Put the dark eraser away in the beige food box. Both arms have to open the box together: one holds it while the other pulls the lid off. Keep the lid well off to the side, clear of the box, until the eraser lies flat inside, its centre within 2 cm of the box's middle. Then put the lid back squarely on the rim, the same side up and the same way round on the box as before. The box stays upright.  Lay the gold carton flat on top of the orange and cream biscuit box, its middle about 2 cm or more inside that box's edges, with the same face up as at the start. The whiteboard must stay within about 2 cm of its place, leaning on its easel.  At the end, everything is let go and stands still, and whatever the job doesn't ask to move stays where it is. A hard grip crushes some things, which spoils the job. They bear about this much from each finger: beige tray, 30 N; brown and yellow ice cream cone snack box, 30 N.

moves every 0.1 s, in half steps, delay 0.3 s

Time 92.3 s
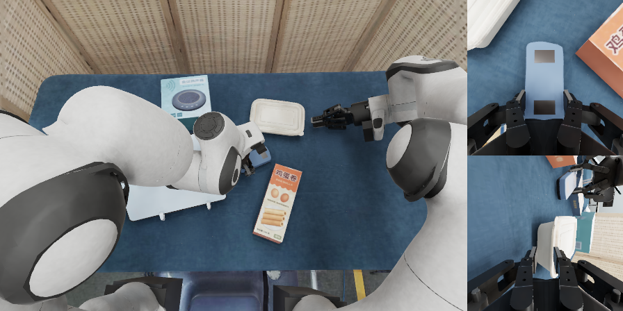C568 R566692361412547505453412503024e581583279 L511700327529595512540500408049e449557267

L522504516503502496518
L514504509501500497515
L504502503
hold
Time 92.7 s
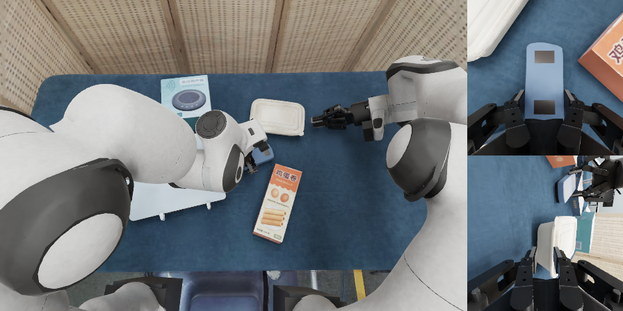C568 R566692361412547505453412503024e581583279 L513700330531594514539501408053e450558268

L496496497
L496494497
L496494497
L496494497
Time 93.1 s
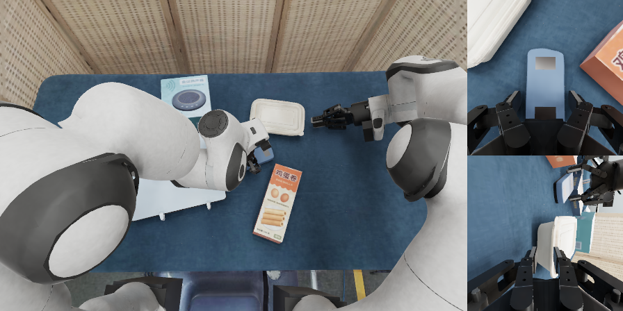C568 R566692361412547505453412503024e581583279 L516701331532594514539501408067e450560270

L496494497
L496494497
L496494497
L496494497
L495496496
L495496496
L495498496
L495498496
L495500496
L496500497
hold
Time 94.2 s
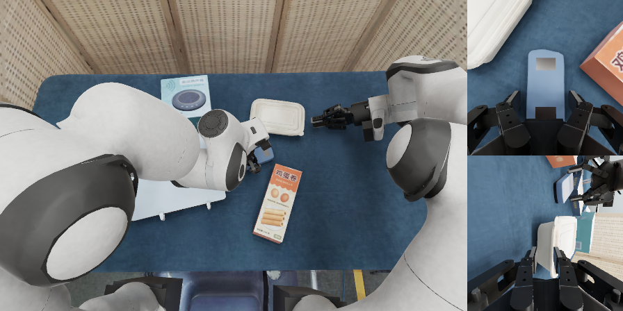C568 R566692361412547505453412503024e581583279 L516700331532594514539501408067e450559269

hold
hold
hold
hold
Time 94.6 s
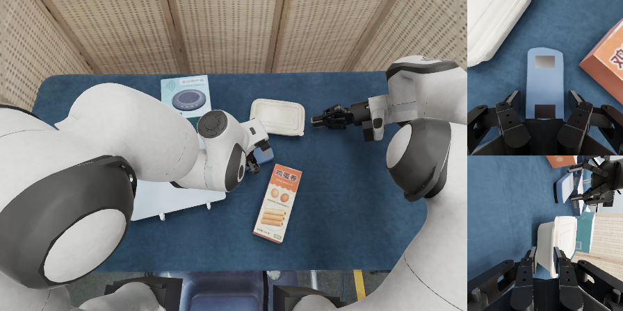C568 R566692361412547505453412503024e581583279 L515700331532594514539501408067e450559268

L500488500
L500476500
L499454503500502500460
L499434503497502499460
L494422532499516494460
L489418562499528489462
L484432587500538487478
L484452605499540485487
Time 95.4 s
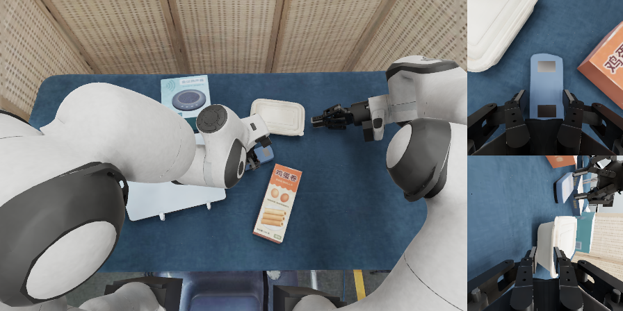C568 R566692361412547505453412503024e581583279 L515694332532594514538501407044e448556266

L494470602498536483500
L505490601498536483500
L512506602499536480500
L515518603499536480500
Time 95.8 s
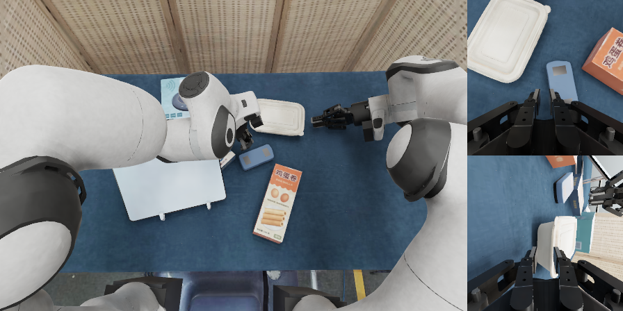C568 R566692361412547505453412503024e581583279 L511682342539592508521500402014e440554264

L511524609497536481500
L506526616497538481500
L504524617498536483500
L499526620501536484500
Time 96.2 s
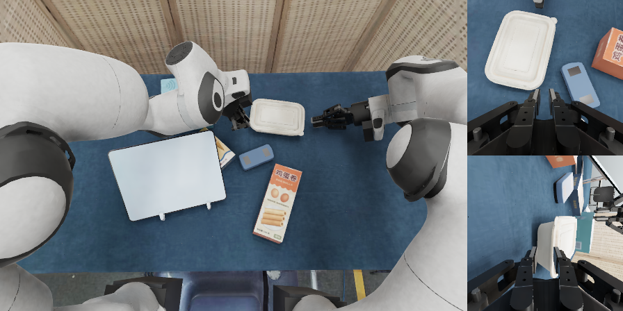C568 R566692361412547505453412503024e581583279 L509679354546589501504499400014e435558271

L496528619501536484500
L494530615500536487500
L493556605500536487500
L495578590501534488500
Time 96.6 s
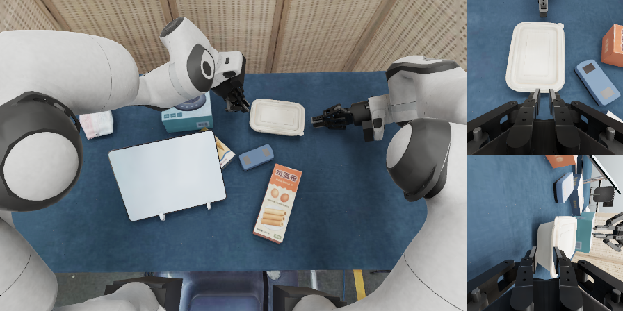C568 R566692361412547505453412503024e581583279 L509678366552585492488498401014e431566280

L495586570500526491500
L503592546500520496500
L507588528500514500500
L511578517501512502500
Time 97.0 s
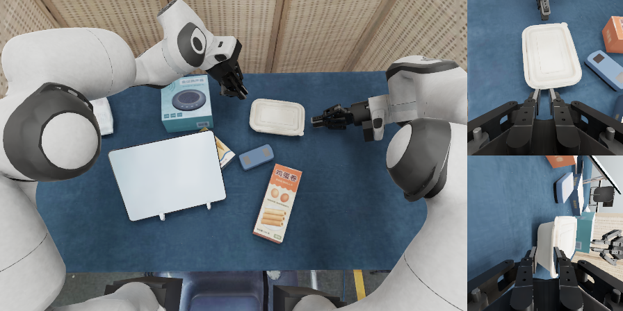C568 R566692361412547505453412503024e581583279 L507680380558580482470500405014e429581291

L508566512502510504500
L505556509503508505500
L502552508502506508500
L502550508502504508500
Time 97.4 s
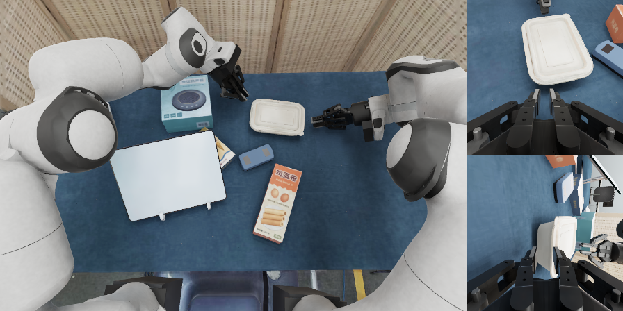C568 R566692361412547505453412503024e581583279 L509688383560577478464501407014e429591296

L504550507502504508500
L504552507502504508500
L505554509504502507500
L499550512504502507500
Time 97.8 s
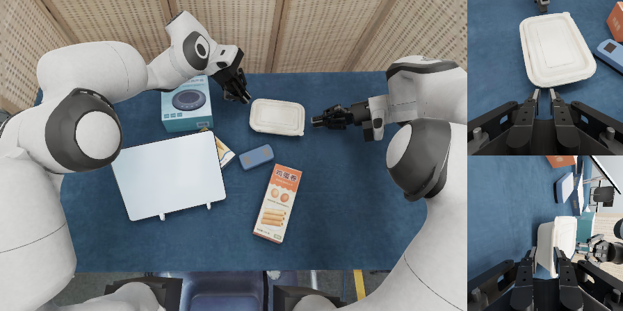C568 R566692361412547505453412503024e581583279 L511691382560576477463501407014e430593297

L497546515504502507500
L494544514504502507500
L493542517504502507500
L494542514504502507500
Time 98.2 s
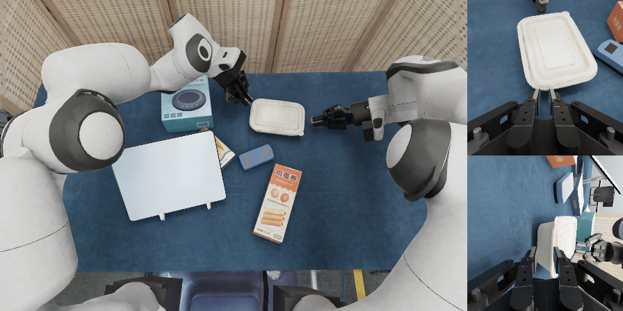C568 R566692361412547505453412503024e581583279 L512692381560576476462501407014e431593297

L494542514504502507500
L496536513503502505500
L501526511
L502512508
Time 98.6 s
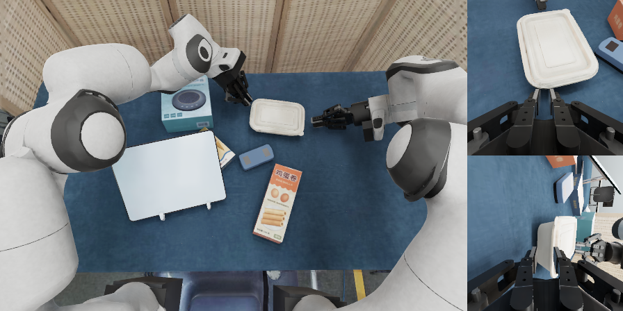C568 R566692361412547505453412503024e581583279 L512694381559577476462501408014e432594298

L500500504
L498494501
L497492499
L495494496
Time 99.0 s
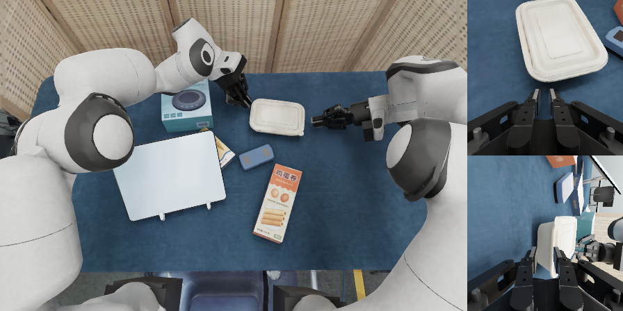C568 R566692361412547505453412503024e581583279 L512698383558578476461501408014e433598299

L497494495
L496496493
L496496493
L496496493
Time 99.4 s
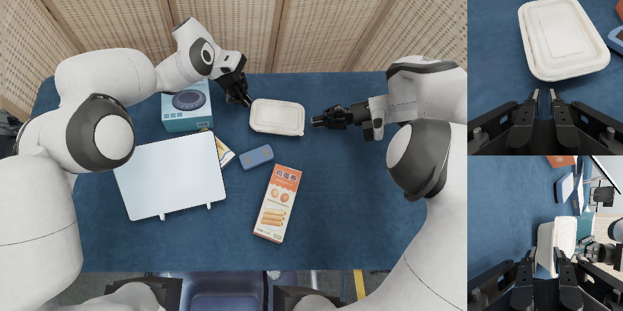C568 R566692361412547505453412503024e581583279 L512698384558578477461501408014e433598299

L496496493
L496496493
L496498493
L496498493
L496500493
L497500495
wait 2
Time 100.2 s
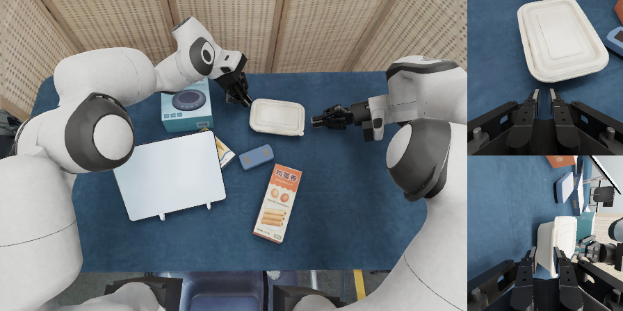C568 R566692361412547505453412503024e581583279 L512698383557578477461501408014e433598299

hold
hold
hold
R488500495500504500500 L506504499
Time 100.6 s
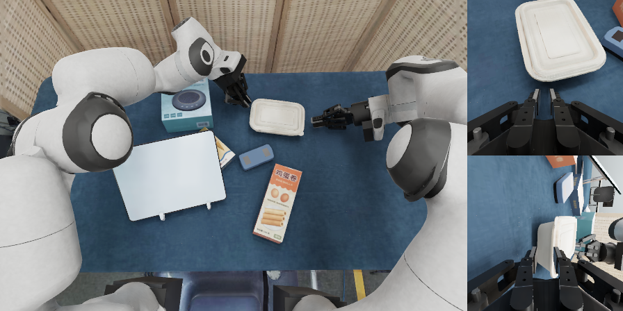C568 R566692361412547505453412503024e581583279 L511698382557579476461501408014e433597299

R477500490500510500500 L510506497
R468498485500512500500 L513508495
R463496485502516499500 L515510494501500502500
R466492491504518500500 L516508496
R472490494504516500500 L515508499
R475490499506512499500 L514506502
R477492503505510497500 L515504503
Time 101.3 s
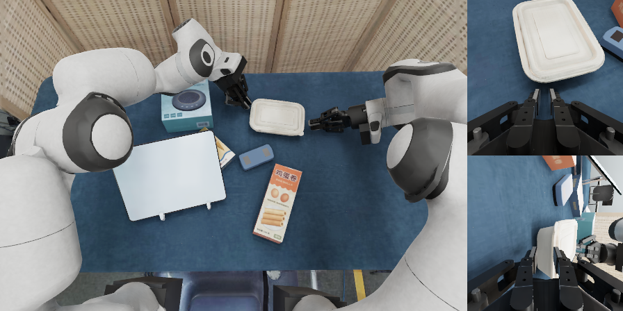C568 R564693359412547506454412506024e580581278 L512698381557578475460500408014e433597299

R474494507507510496500 L517504502
R473496509506510499500 L517504502
R477496507506510499500 L515504503
R483496506506508499500 L511504503
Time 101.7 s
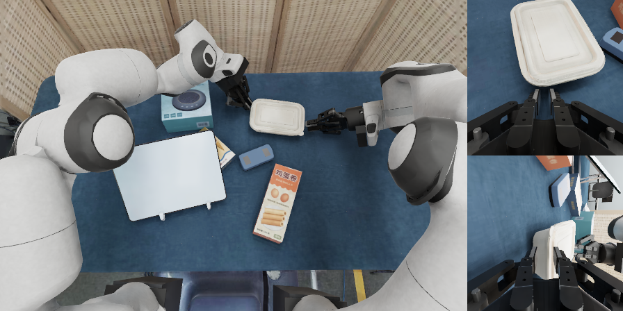C568 R561693358412546507454411507024e579579277 L513699381557579475460500408014e433597298

R489496505505508497500 L509504504
R492496506505510497500 L507504505
R492496506505510497500 L507504505
R492494506506510499500 L506502504
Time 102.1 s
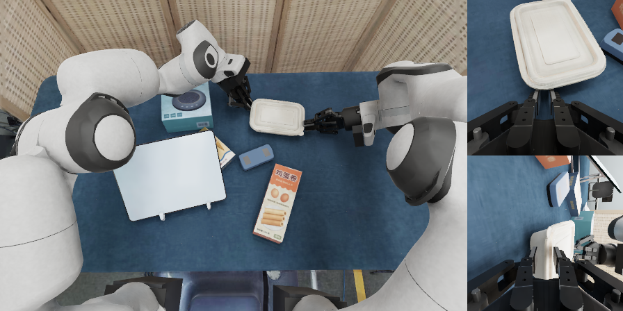C568 R559693358412546507454411507024e578579277 L514699380557579475459500409014e434597298

R492494502506506499500 L505502502
R493496499 L504502503
R497498499
hold
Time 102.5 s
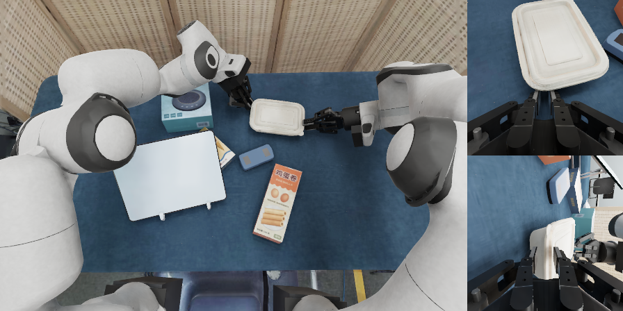C568 R559693359412547510454412508024e578578277 L515699381557579476460501408014e434597298

hold
hold
hold
hold
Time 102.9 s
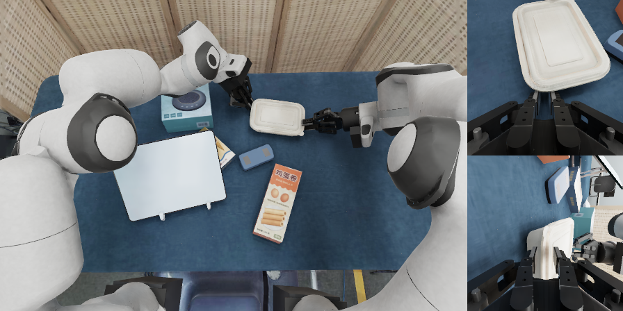C568 R558692358412547512454412506024e577576276 L515699381557579477461501408014e435597298

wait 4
R504502503
R505502502
R505502502
R505502502
R505502502
R504502503
hold
hold
hold
